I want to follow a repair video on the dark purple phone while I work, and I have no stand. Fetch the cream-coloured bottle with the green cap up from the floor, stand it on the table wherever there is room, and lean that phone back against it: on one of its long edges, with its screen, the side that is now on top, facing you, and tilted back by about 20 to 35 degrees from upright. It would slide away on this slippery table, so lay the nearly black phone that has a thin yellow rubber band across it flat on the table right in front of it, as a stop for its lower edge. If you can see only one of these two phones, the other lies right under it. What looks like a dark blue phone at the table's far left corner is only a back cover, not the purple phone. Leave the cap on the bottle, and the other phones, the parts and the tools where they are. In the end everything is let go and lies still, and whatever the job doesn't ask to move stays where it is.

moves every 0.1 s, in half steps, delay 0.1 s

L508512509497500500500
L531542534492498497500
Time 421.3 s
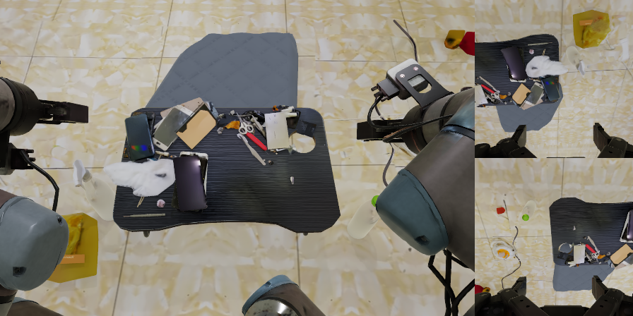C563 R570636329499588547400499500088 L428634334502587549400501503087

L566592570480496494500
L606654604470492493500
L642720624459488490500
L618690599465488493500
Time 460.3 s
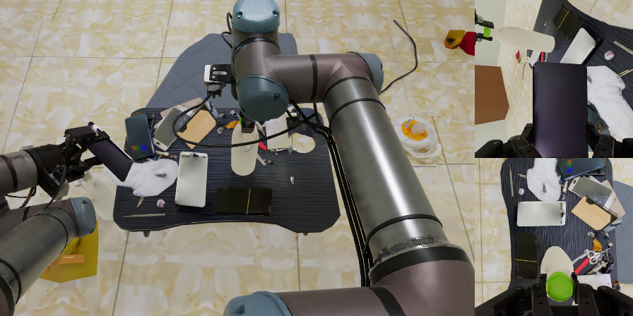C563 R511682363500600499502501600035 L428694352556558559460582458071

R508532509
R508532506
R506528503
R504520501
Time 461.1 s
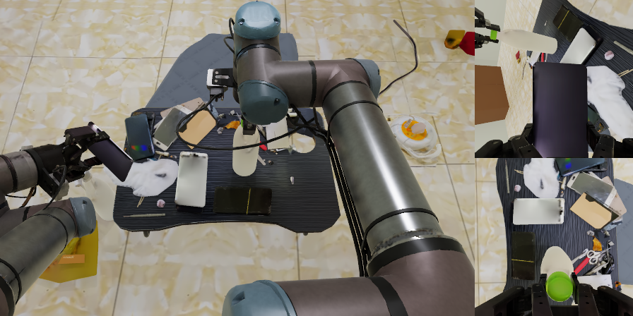C563 R512686364500600500502500600035 L428694352556558559460582458071

R501504499500500500524
R501502499500500500521
R501500499500500500506
hold
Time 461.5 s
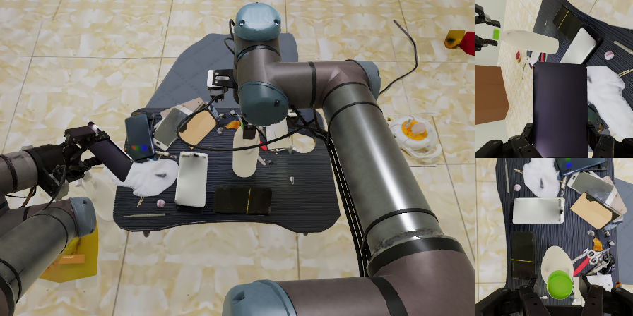C563 R512687364500600500502500600059 L428694352556558559460582458071

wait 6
R501486499
R503472497
R518446479497510508500
R531426461496518516500
R550414434491528525500
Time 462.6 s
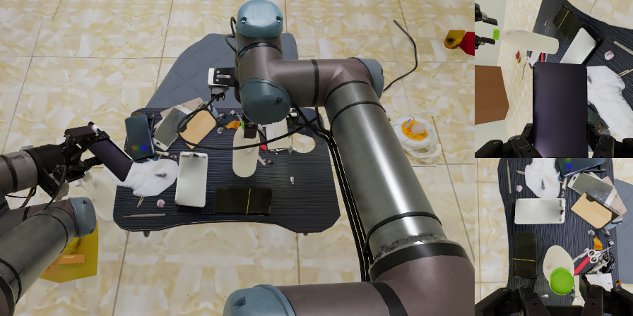C563 R513684363499600499503501600058 L428694352556558559460582458071

R563406415487536532500
R561416414487536532500
R557428418487534530500
R540450441491524523500
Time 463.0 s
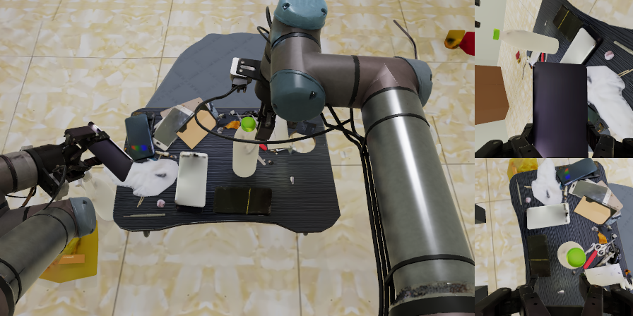C563 R520673354487599496516506599058 L428694352556558559460582458071

R526470463494516514500
R513484479497508508500
R507494490
R503498494
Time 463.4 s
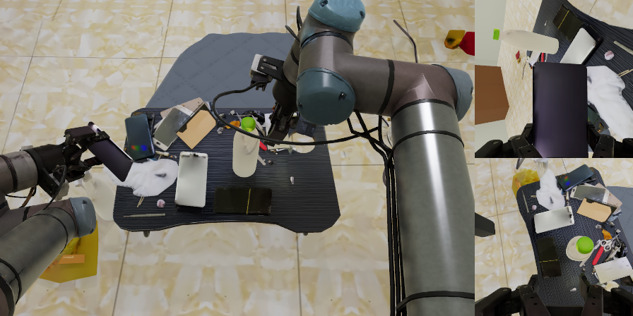C563 R523668349479598494523510597058 L428694352556558559460582458071

hold
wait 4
L507504501
L525510506497500503490
L557520512494502506490
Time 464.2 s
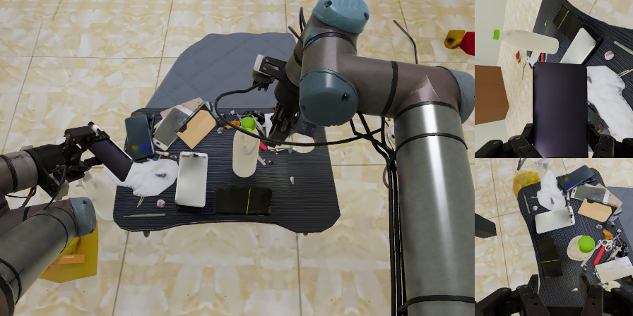C563 R524668348479598494524511597058 L428694352556558559460582458071

L593530517491502508490
L630538520490504510490
L663540519491504511490
L688540513494502511490
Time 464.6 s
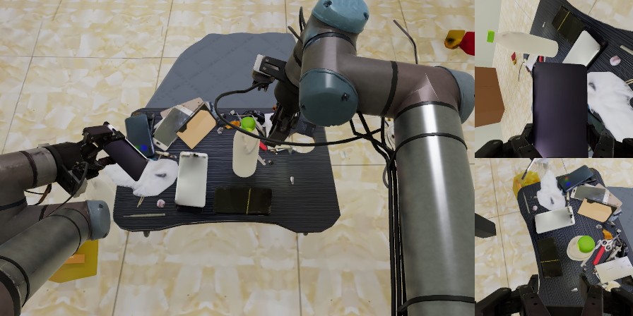C563 R524668348479598494523511597058 L436696354555560557458580457071

L708534505496500510490
L719526494500500506490
L725516480503498503490
L721506467506498497490
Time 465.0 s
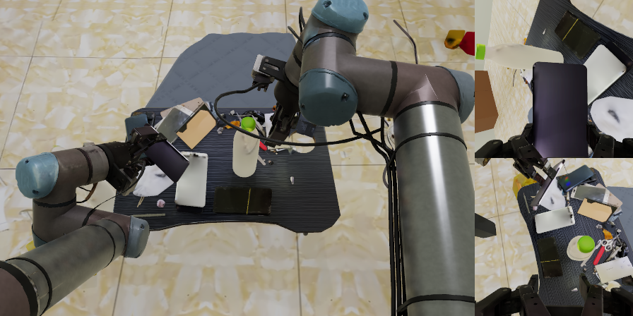C563 R524668348479598494523511597058 L462701356553565555454576455071

L708496454507498493490
L690488447509496489490
L664482444507496487490
L633482447507498487490
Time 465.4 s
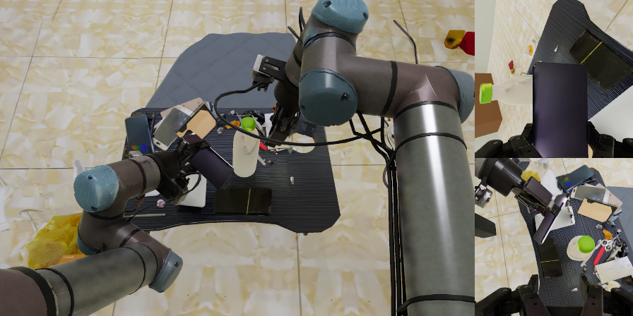C563 R524668348479598494523511597058 L485702352553563557455578456071

L596484458506498489490
L561488471503498492490
L534494483
L517498492
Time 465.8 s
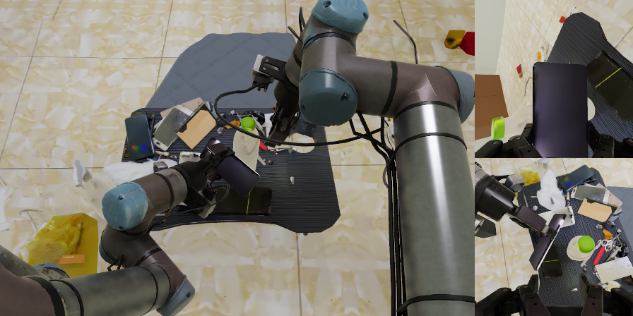C563 R524668348479598494523511597058 L501699346556558559459581458071

L507500496
hold
hold
hold
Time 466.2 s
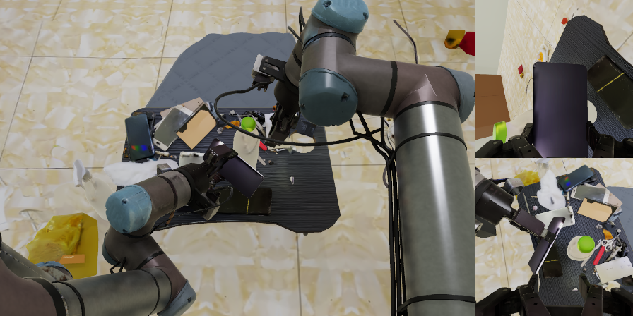C563 R524668348479598494523511597058 L502699345556558559460582458071

hold
R499512496499504504500
R493542482491518517500
R485580465483536534500
R473616445476558552500
R463638432469576568500
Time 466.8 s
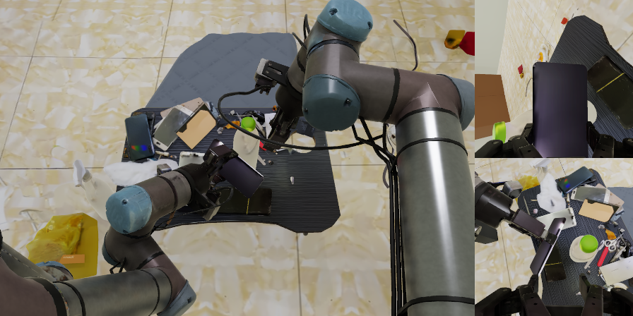C563 R523672346472596493529515595058 L502699345556558559461582458071

R454642428466588579500
R451630431466592582500
R452606443469586576500
R461576457476568561500
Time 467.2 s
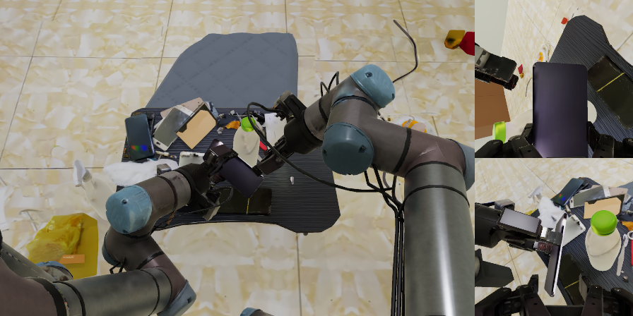C563 R518689338443582495550539577058 L502699345556558560461582458071

R473548473484546541500
R484526484490528524500
R492514491496514513500
R496506496497508506500
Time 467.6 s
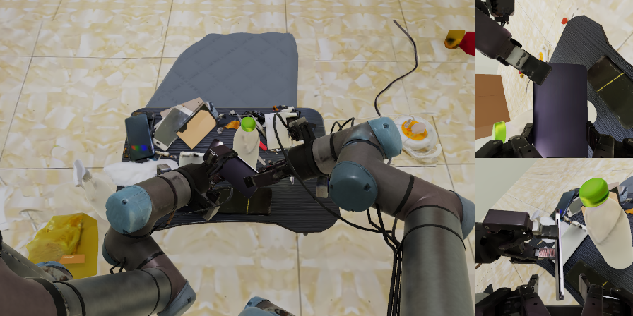C563 R514696334428569504556555562058 L502699345556558560461582458071

R497504497
hold
hold
hold
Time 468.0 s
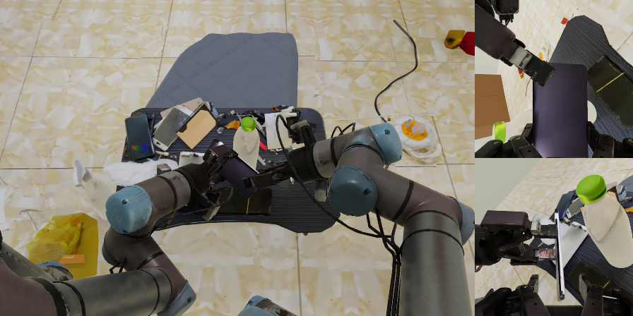C563 R514697334426567505557557559058 L502699345556558559460582458071

hold
hold
hold
R501500501501496501487
R503500503503494503487
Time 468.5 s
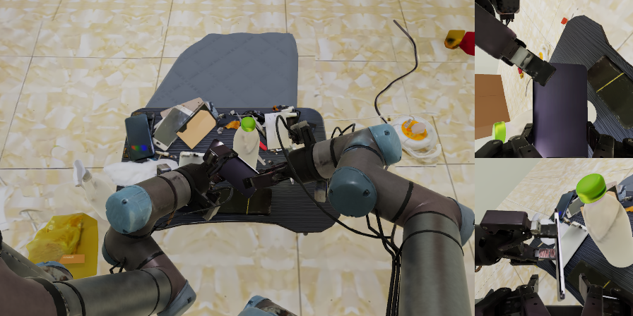C563 R514697333426567506557557559058 L502699345556558559460582458071

R503500503503492503487
R504500504503494503490
R503500503501496501460
R503500503501498501460
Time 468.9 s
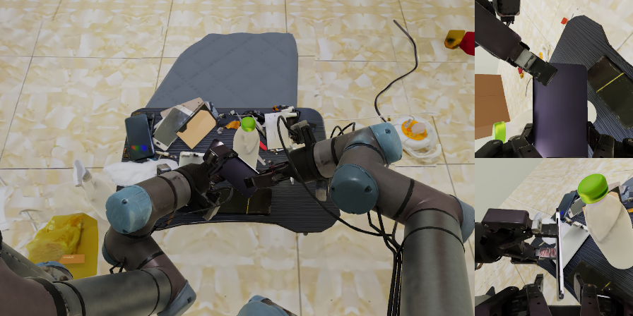C563 R514697334425566504554557561045 L502699345556558559460582458071

R501500501500500500460
R501500501500500500460
R501500501500500500466
R501500501500500500480
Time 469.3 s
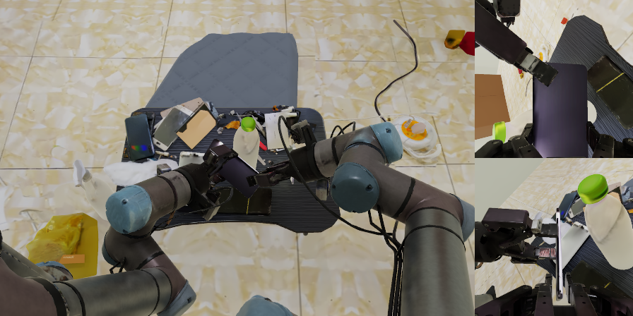C563 R514697334425566504554557562014 L502699345556558559460582458071

R501500501500500500493
R500500500500500500493
R500500500500500500493
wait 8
L500500500500500500517
L500500500500500500517
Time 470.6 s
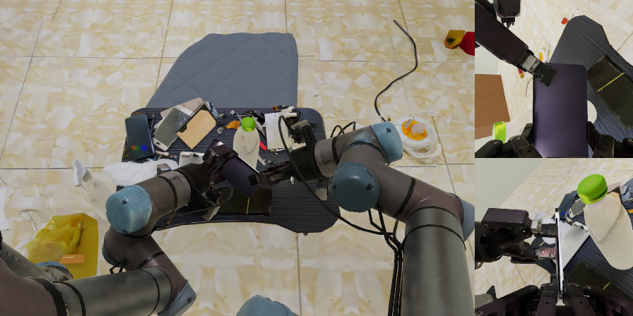C563 R514697334425566504554557562007 L502699345556558559461582458071

L500500500500500500517
L500500500500500500517
L500500500500500500515
hold
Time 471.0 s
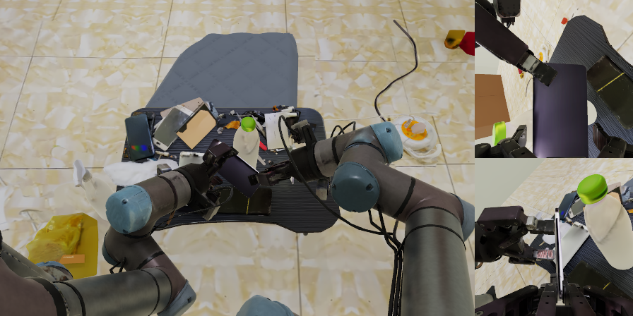C563 R514697334425566504554557562007 L502699345556558559461582458086

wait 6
L494492494
L489486489
L469466483
L453450479
L429430494
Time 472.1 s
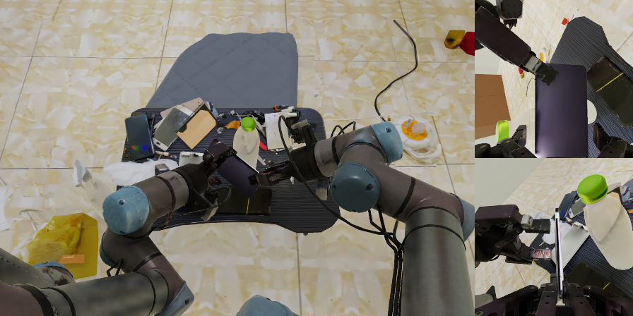C563 R514697334425566504554557562007 L501697344556558560461582458087

L411416507
L412420517
L422426521
L443448517
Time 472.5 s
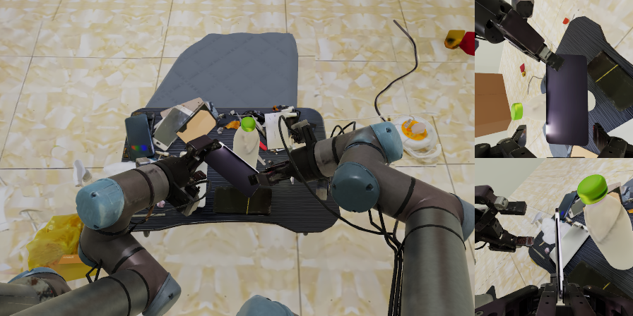C563 R514697334425566504554557562007 L492688344556558559461582458087

L463468511
L480482506
L492492503
L496496501
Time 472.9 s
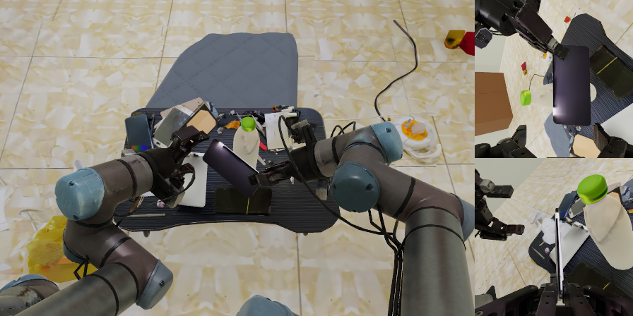C563 R514697334425566504554557562007 L486684346556558560461582458087

hold
hold
hold
hold
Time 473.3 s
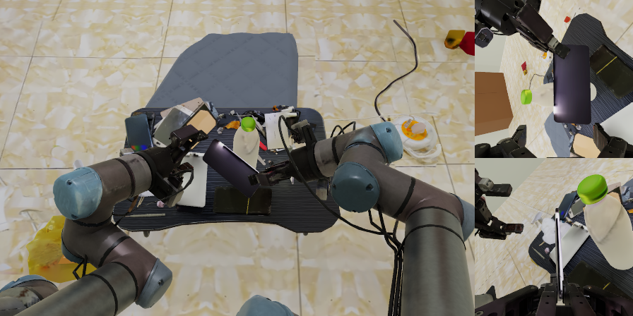C563 R514697334425566504554557562007 L486683346556558559461582458087

hold
R501504504501496499493
R510516513509486494493
R521536524516468490493
R532558538526450486493
R542584551531432483493
R549604561535420482493
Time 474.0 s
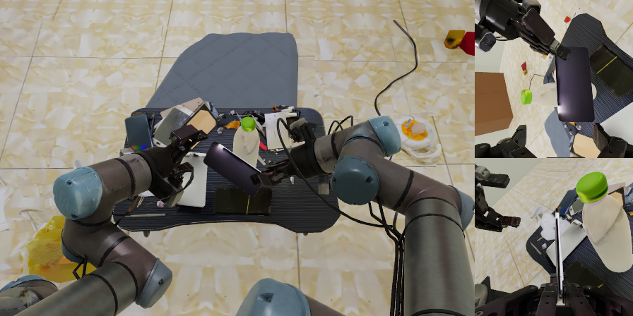C563 R516701336427569499548552570007 L486683346556558559460582458087

R551618565537412483493
R548622565535414485493
R542614557531422489493
R531592545523438492493
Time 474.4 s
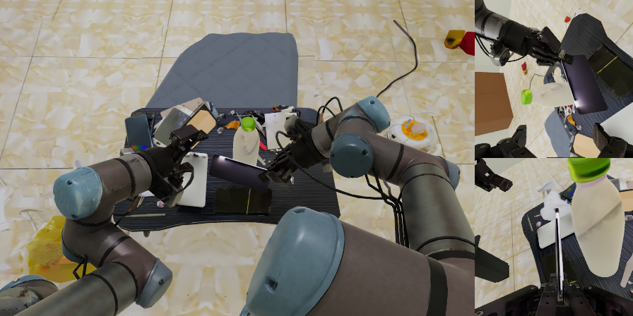C563 R522714343435575486524537590007 L486683346556558560461582458087

R520562528516458496493
R511538517508476497493
R506520509504486499493
R503510506501494499493
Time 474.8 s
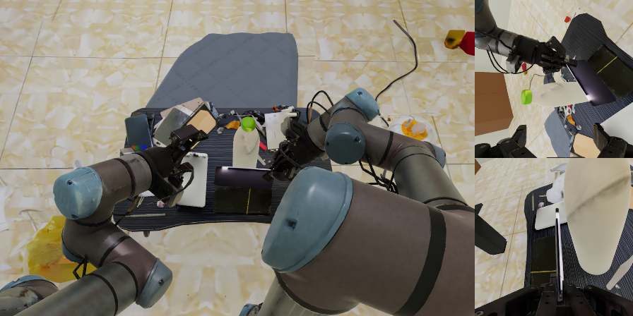C563 R525723347440578479506530595007 L486683346556558560461582458087

R501504504
hold
hold
hold
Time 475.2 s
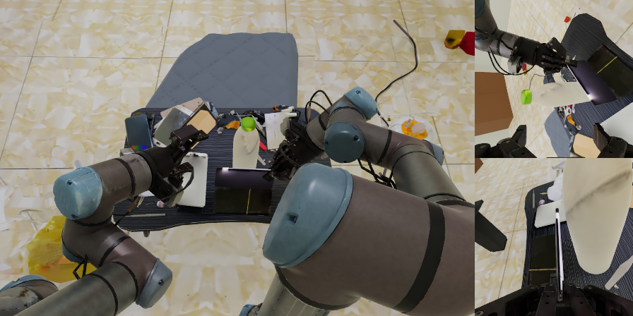C563 R525723348441578478504529595007 L486683346556558560461582458087

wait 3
R500504503
R500506506
R500508508
R500510511
R500510511
R500510511
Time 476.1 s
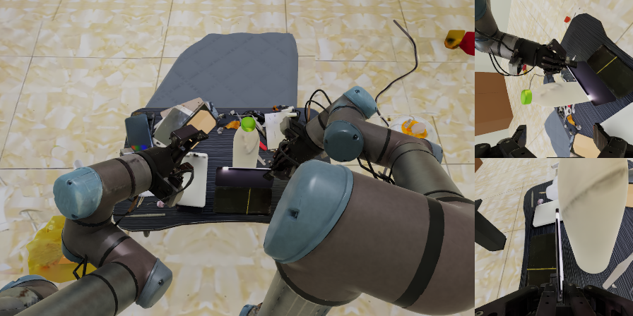C563 R525724349441578478504529595007 L486683346556558560461582458087

R499508510
R499510507
R500510506
R499510504
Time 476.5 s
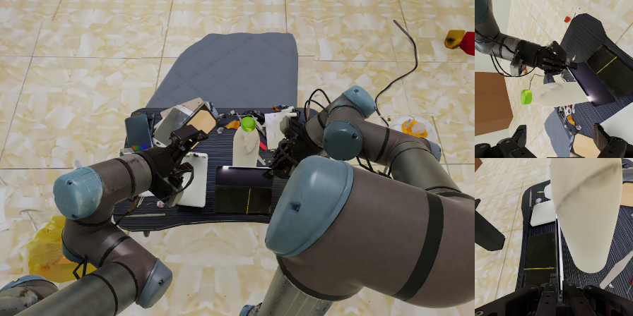C563 R525726350441578478504529595007 L486683346556558559461582458087

R500508503
R499508501
R499508501499500501493
R500508500
